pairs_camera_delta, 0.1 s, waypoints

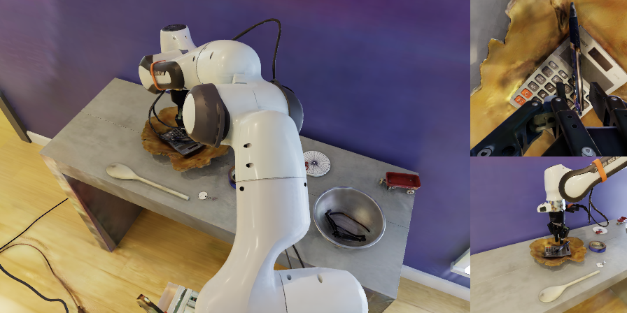R -159 -96 1240, 1 73 68, -13 68 -73, 32. Camera 988, -1 -63 -78

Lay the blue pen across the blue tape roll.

position x=+7 y=+11 z=+3 rotation rx=-0.3 ry=-3.0 rz=-2.9 grip=-1
